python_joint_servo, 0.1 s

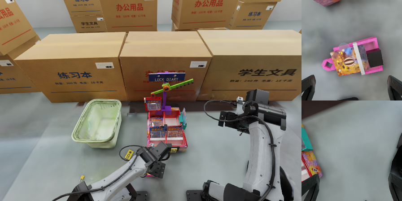R joints -24 75 95 -83 -1 -2, 250 -309 296, 42 -17 -89, -37 -93 0, 97. L joints -48 63 40 -61 -6 -29, 129 84 72, 14 -1 -99, -31 -95 -3, 97. Camera -71 69 822, 68 1 -73, -1 -100 -2
right.servo_j([-0.415, 1.314, 1.656, -1.441, -0.013, -0.033])
right.gripper.move(0.097)
left.servo_j([-0.832, 1.094, 0.698, -1.073, -0.099, -0.512])
left.gripper.move(0.097)

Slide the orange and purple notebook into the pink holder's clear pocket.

right.gripper.move(0.098)
left.servo_j([-0.912, 1.092, 0.649, -0.986, -0.166, -0.845])
left.gripper.move(0.098)
